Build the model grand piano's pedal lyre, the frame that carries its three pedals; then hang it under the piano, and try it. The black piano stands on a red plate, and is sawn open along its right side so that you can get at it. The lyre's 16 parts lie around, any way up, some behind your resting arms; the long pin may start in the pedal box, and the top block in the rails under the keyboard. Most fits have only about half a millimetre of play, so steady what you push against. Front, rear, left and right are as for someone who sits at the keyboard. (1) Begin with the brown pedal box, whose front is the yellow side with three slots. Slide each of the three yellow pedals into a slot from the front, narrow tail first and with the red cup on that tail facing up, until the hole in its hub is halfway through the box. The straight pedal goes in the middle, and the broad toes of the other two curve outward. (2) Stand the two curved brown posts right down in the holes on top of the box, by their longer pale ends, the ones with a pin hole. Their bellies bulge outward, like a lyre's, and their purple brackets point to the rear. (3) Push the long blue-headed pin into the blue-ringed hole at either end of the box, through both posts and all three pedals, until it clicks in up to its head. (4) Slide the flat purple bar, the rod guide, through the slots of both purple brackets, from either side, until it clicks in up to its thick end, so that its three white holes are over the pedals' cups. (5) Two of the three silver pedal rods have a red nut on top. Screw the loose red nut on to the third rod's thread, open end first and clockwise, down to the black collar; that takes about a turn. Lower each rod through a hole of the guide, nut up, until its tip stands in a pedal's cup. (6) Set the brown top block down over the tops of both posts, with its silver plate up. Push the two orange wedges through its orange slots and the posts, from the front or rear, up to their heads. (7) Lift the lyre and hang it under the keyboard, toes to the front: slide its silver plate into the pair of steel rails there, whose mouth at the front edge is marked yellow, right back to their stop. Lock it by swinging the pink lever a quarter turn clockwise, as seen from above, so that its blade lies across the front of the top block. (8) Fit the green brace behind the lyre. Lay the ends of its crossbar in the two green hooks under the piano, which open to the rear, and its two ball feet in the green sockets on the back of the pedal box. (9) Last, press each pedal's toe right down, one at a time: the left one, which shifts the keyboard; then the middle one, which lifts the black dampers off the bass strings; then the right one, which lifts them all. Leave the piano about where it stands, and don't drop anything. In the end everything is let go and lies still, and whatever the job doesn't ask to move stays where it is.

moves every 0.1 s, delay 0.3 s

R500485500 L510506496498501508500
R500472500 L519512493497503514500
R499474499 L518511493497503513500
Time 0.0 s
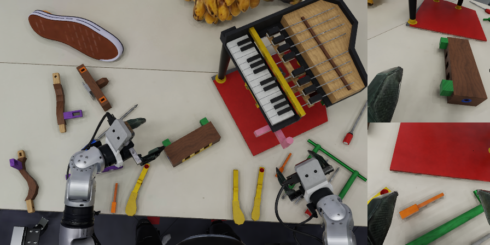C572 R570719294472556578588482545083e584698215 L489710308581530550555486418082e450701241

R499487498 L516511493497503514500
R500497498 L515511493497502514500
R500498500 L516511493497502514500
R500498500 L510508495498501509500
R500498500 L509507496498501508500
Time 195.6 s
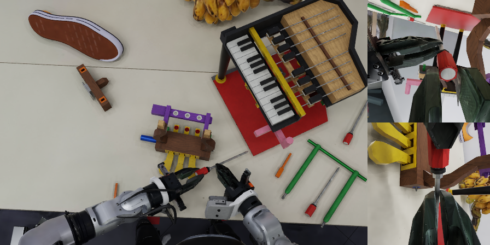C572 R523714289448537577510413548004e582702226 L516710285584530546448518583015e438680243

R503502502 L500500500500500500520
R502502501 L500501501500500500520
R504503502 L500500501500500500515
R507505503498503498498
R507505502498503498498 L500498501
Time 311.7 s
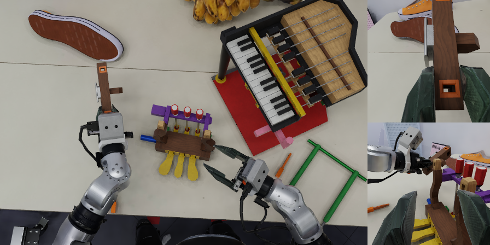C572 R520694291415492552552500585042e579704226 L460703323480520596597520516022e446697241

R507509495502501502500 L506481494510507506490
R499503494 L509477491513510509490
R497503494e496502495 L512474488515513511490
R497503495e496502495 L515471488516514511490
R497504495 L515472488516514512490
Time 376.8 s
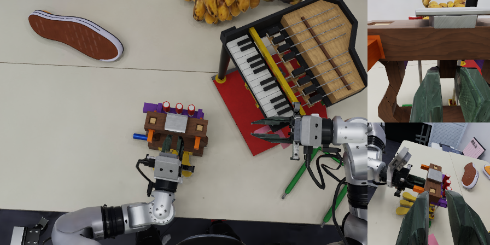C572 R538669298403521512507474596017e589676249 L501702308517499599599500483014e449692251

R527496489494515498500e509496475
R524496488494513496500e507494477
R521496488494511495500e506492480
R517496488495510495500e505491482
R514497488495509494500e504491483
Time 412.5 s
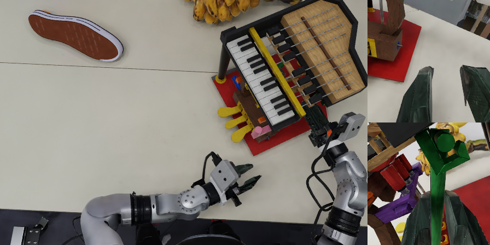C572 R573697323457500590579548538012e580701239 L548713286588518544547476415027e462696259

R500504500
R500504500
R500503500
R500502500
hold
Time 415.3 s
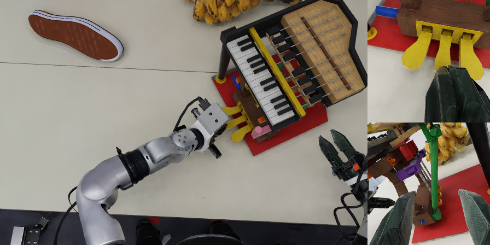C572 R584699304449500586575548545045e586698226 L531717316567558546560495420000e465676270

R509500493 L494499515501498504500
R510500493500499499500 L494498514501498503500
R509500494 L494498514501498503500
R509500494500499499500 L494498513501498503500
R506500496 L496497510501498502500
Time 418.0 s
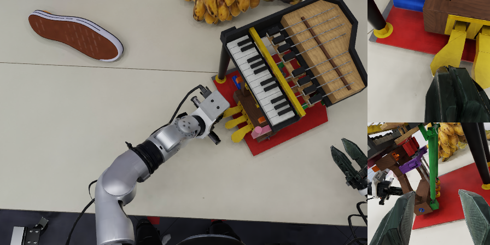C572 R590699299445500583573548549045e588695225 L530723326560563549563500422000e474677272

L501513499
L501510499
L500508498
L499507497
L499507497
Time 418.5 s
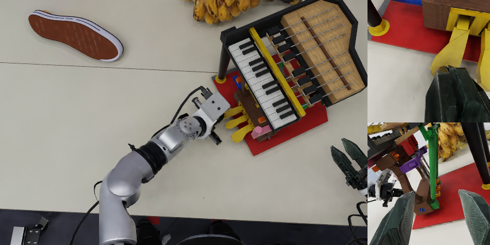C572 R590699299445500583573548549045e588695225 L531726326561563549563500422000e476679271

L499507496
L499506497
L500505497
L499504498
L499503498
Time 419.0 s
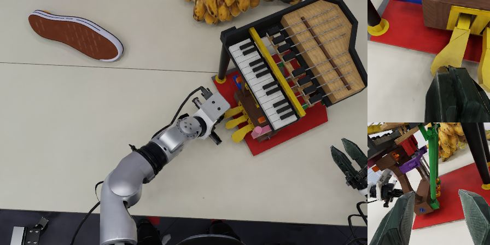C572 R590699299445500583573548549045e588695225 L531727326561563549563500422000e476679271

L499502498
L499502499
hold
hold
hold
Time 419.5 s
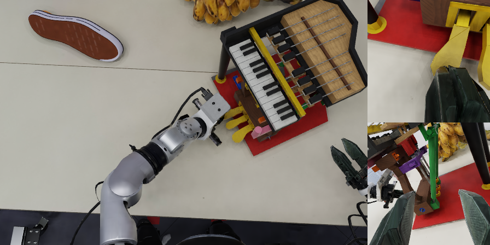C572 R590699299445500583573548549045e588695225 L531727326561563548562500422000e476679271

L496486498
L492471496
L500470491
L512475488500501497500
L514485485
L513488486501500497500
L512491487502500497500
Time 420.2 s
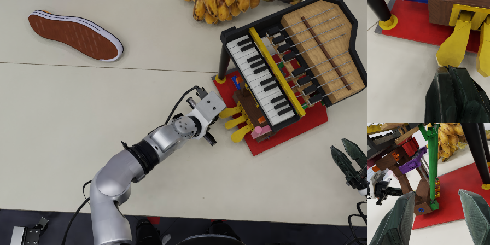C572 R590699299445500583573548549045e588695225 L528723322558566547562500422000e471675271

L512496488502500497500
L510501495502499497500
L509503500502499496500
L508503504502500497500
L506500504502500497500
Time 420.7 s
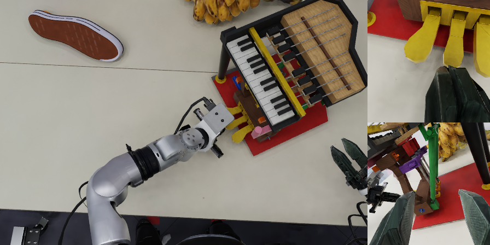C572 R590699299445500583573548549045e588695225 L531723317558567547563501422000e470676271

L506498505502500497500
L505499505502500497500
L505500505
L505500505502500498500
L505500505502500498500
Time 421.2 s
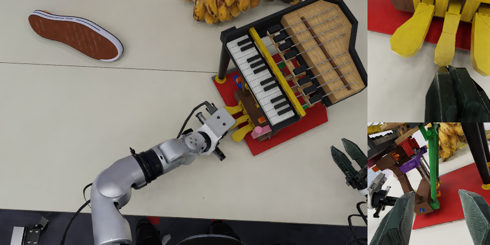C572 R590699299445500583573548549045e588695225 L533727316559566547563499422000e471679271

L504499505
L503498504
L502498502
L502498501
L502498501
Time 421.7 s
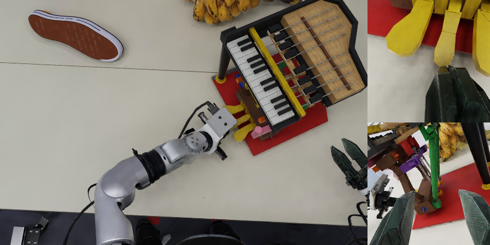C572 R590699299445500583573548549045e588695225 L534728317560565547562499422000e472680271

L502498501
L501498502
L501498502
L502498501
L502498501
L502498501
L502498501
L502498501
L501498502
L498496500
L494494497
L494489496
L497483498
L502476499
L505470500502500497500
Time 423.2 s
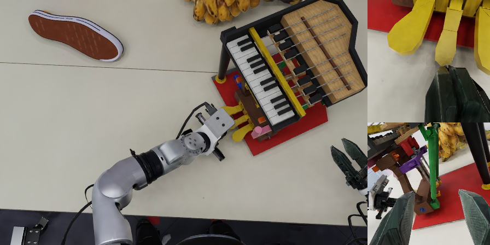C572 R590699299445500583573548549045e588695225 L531729316559566547562500422000e471679270

L510473496502500497500
L514478492501500497500
L517484488501500497500
L518488486502499497500
L516493488502500496500
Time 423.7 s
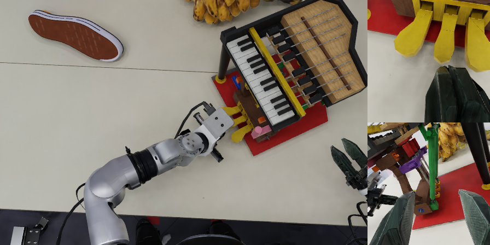C572 R590699299445500583573548549045e588695225 L531723314558567547562501422000e468677271

L512498492501500496500
L510501499501499496500
L509503502502499497500
L506502505502499498500
L504501506502499498500
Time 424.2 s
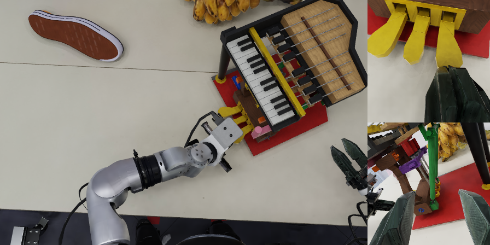C572 R590699299445500583573548549045e588695225 L536723308559566546562499422000e469678271

L505500505502500498500
L505501505502500498500
L504499504
L504500504
L504502503
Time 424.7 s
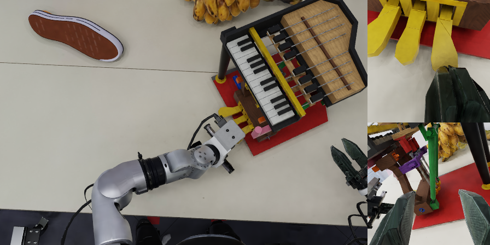C572 R590699299445500583573548549045e588695225 L538727309559566547563500422000e471680270

L503501503
L502499503
L501498502
L501497502
L501497501
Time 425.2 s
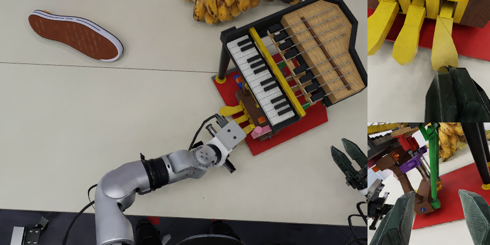C572 R590699299445500583573548549045e588695225 L539728309559565548563500422000e472681270

L501497501
L502497501
L501497501
L501498501
L501498501
L501498501
L501498501
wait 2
L498494499
L494489497
L494486495
L496485495
L497485495
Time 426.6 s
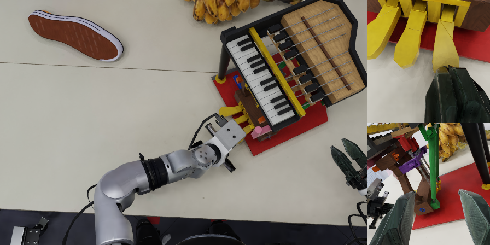C572 R590699299445500583573548549045e588695225 L538727309559564548563500422000e472681270

L497485496
L493478497502501497500
L489471497504501494500
L485470497507502490500
L486472497509502487500
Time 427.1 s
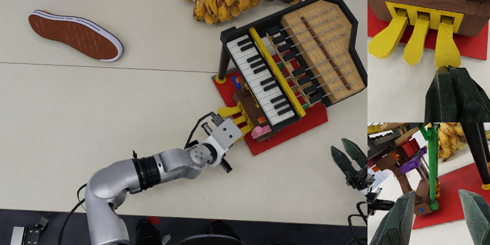C572 R590699299445500583573548549045e588695225 L535720308560564548563500422000e466678269

L488475497511503485540
L490476498512504485540
L489478499513504485529
L489479500513503485509
L494484499510502490500
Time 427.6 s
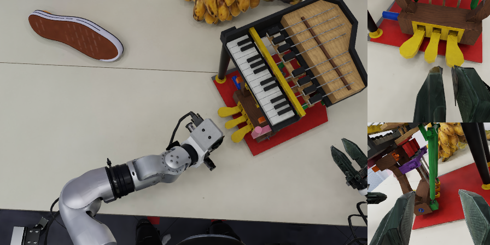C572 R590699299445500583573548549045e588695225 L527711308568549554562499422020e456677265

L500488500506502495500
L502493499502502498500
L500497500
L500498501
L499498501
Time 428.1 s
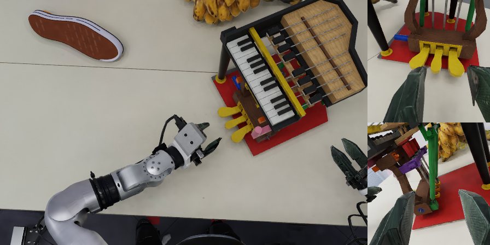C572 R590699299445500583573548549045e588695225 L524705308576531557560499420039e449679260

hold
hold
hold
hold
hold
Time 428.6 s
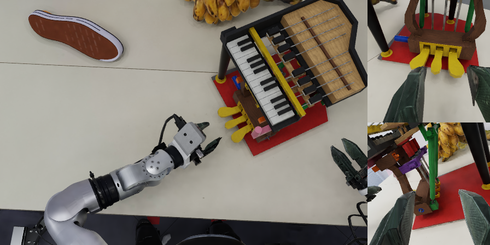C572 R590699299445500583573548549045e588695225 L524705308576531557560499420039e449679259

hold
hold
hold
hold
hold
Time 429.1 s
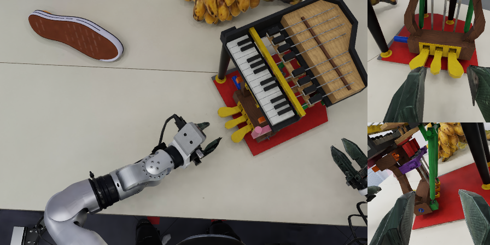C572 R590699299445500583573548549045e588695225 L524705308576531557560499420039e449679259

hold
hold
hold
hold
hold
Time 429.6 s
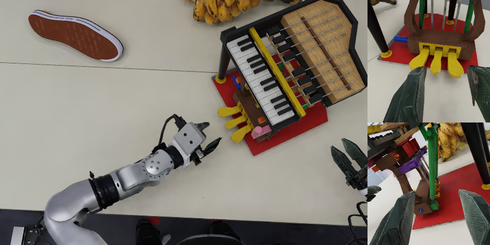C572 R590699299445500583573548549045e588695225 L524705308577531557560499420039e449679259

done
